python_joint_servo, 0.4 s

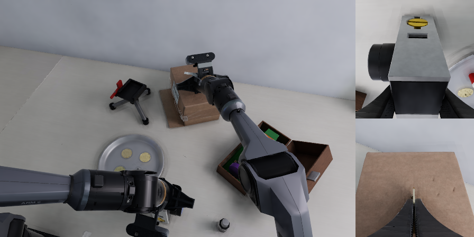R joints 21 143 -124 -1 22 2, 594 23 123, 72 38 -58, 47 -88 0, 1. L joints -67 97 -60 20 50 105, 192 20 104, 34 -3 -94, 5 100 -2, 42. Camera 1 -67 688, 58 15 -80, 25 -97 0
right.servo_j([0.373, 2.500, -2.167, -0.023, 0.387, 0.035])
right.gripper.move(0.001)
left.servo_j([-1.172, 1.688, -1.053, 0.353, 0.875, 1.829])
left.gripper.move(0.042)

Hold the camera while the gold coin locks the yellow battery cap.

right.servo_j([0.373, 2.512, -2.155, -0.029, 0.366, 0.042])
right.gripper.move(0.000)
left.servo_j([-1.165, 1.694, -1.040, 0.345, 0.891, 1.847])
left.gripper.move(0.000)
